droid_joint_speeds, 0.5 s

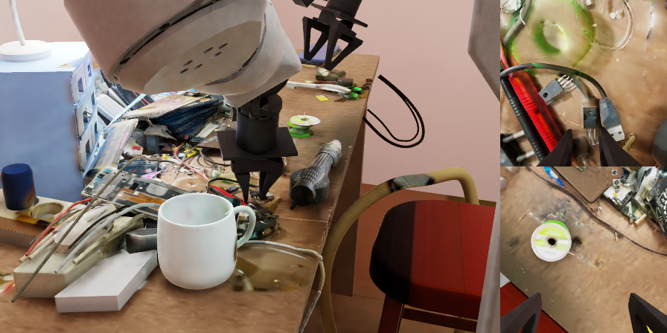R joints -53 -92 89 115 -56 -30 16, 408 -404 122, 31 31 -90, 70 -71 0, 69. L joints 59 33 -102 -104 88 52 -32, 411 -33 13, 11 -19 -97, -87 -50 0, 22. Camera 124 810 439, 30 -87 -40, -94 -33 0

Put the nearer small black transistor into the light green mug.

[0.00, 0.00, 0.00, 0.00, 0.00, 0.00, 0.00, 0.22, 0.01, -0.04, 0.00, 0.05, 0.01, 0.00, 0.01, 0.75]
